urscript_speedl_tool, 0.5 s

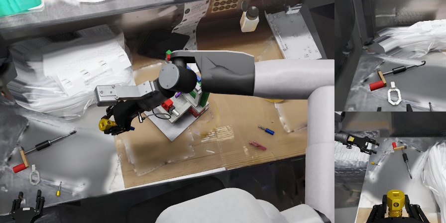R -161 885 247, -71 66 -25, -25 9 96, 32. L -422 1067 69, -7 35 93, 100 0 7, 49. Camera 1099, 0 95 30, 100 0 0

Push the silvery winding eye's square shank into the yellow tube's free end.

speedl(in_tool([0.000, 0.000, 0.000, 0.00, 0.00, 0.00]), a=5) # right
rq_move(255) # right
speedl(in_tool([0.001, 0.005, 0.066, 0.06, -0.02, -0.04]), a=5) # left
rq_move(76) # left
